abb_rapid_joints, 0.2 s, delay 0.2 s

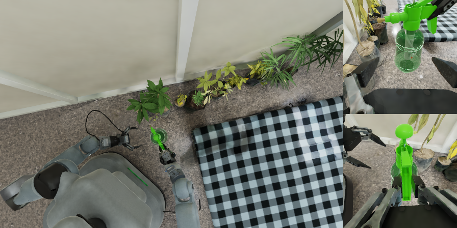R joints -68 42 -12 119 14 -25 -24, 278 18 257, 25 74 -62, 95 -32 0, 18. L joints 117 -69 -34 -112 -3 -11 29, 234 137 219, 68 -58 -45, -64 -77 0, 101. Camera 380 15 1441, 6 6 -100, 65 -76 -1
T_ROB_R: MoveAbsJ [-67.6,41.9,-11.8,118.9,14.4,-24.7,-24.1], vmax, fine, tool0;
T_ROB_R: g_MoveTo 17.7;
T_ROB_L: MoveAbsJ [117.1,-68.8,-34.1,-111.6,-2.9,-10.7,29.0], vmax, fine, tool0;
T_ROB_L: g_MoveTo 101.4;

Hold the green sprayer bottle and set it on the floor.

T_ROB_R: MoveAbsJ [-70.1,42.4,-13.5,121.2,12.4,-25.4,-21.3], vmax, fine, tool0;
T_ROB_R: g_MoveTo 0.4;
T_ROB_L: MoveAbsJ [117.0,-68.7,-32.9,-112.1,-1.5,-10.1,29.0], vmax, fine, tool0;
